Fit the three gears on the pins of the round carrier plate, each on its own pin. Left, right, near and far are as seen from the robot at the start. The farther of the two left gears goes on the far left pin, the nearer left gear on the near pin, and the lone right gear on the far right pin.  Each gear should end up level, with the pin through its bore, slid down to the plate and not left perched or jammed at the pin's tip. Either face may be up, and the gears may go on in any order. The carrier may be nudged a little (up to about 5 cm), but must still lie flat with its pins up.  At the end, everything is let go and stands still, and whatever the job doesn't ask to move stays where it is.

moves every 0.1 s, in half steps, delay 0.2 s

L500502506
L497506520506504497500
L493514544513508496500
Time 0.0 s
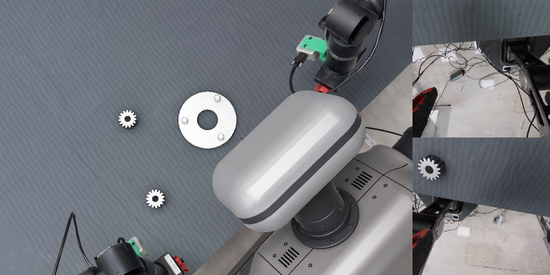C580 R563761322513598484557506582096 L478763217523595481576494564097

L489522568518512493500
L488526586523516491500
L486532603527518493500
L482536616531522494500
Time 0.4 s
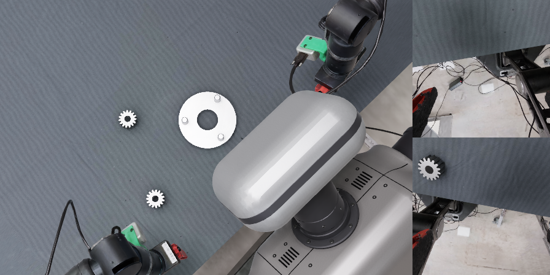C580 R563761322513598484557506582096 L476766226526596489581485557097

L477538626535526495500
L473540633538528498500
L470540636540530502500
L468540639540530508500
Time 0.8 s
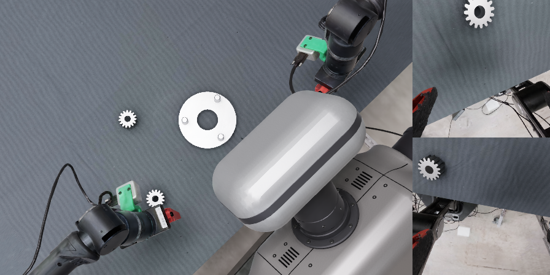C580 R563761322513598484557506582096 L470772249529596507588471537097

L466538638540532511500
L466536632538532512500
L466536623537530517500
L467532614534530519500
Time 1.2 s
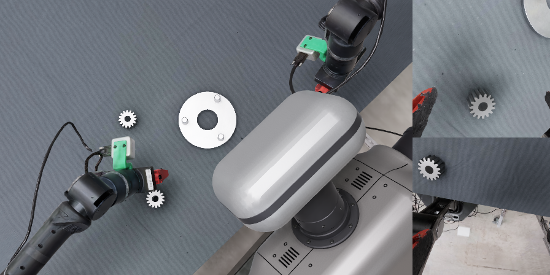C580 R563761322513598484557506582096 L462779276526592529595471507097

L473530602531528519500
L476526591527526518500
L481522577521522518500
L485518561517518517500
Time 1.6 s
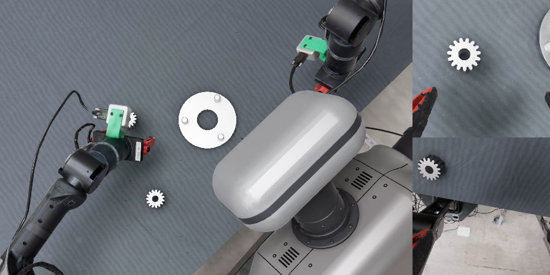C580 R563761322513598484557506582096 L453784298521587545597486481097

L492514545513514513500
L499510527509508506500
L504506513
L506504503
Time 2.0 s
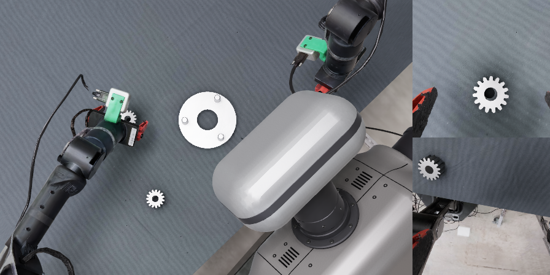C580 R563761322513598484557506582096 L449787309518583553595500469097

L504504501
L504504501
L504504501
hold
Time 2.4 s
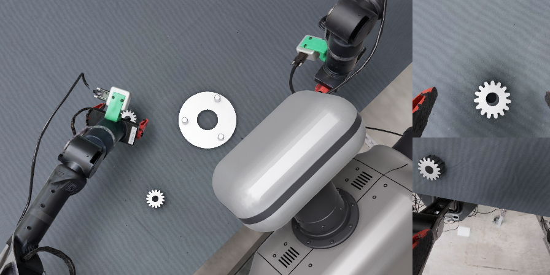C580 R563761322513598484557506582096 L449787309518582554595500468097

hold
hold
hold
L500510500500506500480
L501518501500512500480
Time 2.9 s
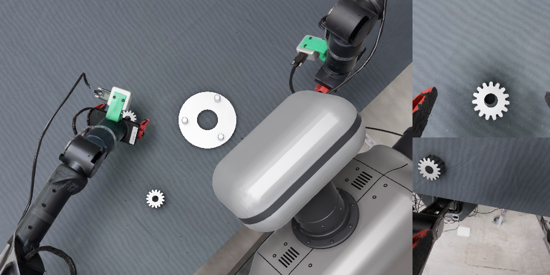C580 R563761322513598484557506582096 L449788310518582554595500468097

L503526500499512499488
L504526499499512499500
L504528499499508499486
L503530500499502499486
